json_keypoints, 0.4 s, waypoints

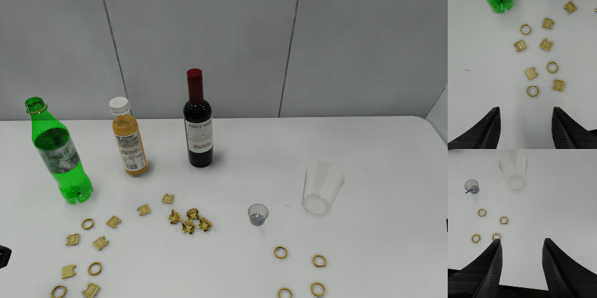R 172 -278 286, 65 13 -75, 14 -99 -5, 32. L 192 274 187, 44 -6 -89, -15 -99 -1, 42. Camera -8 -31 561, 72 1 -69, 1 -100 0
{"right": {"points": [93.7, -293.1, 375.8, 167.9, -252.0, 287.0, 175.3, -303.8, 284.6]}, "left": {"points": [138.7, 280.9, 294.2, 187.1, 243.0, 186.5, 196.7, 304.7, 187.2]}}

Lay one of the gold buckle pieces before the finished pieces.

{"right": {"points": [255.5, -228.4, 351.1, 288.2, -191.4, 238.7, 292.2, -242.8, 234.8]}, "left": {"points": [220.8, 212.1, 177.3, 213.4, 182.8, 57.2, 236.0, 239.9, 57.6]}}
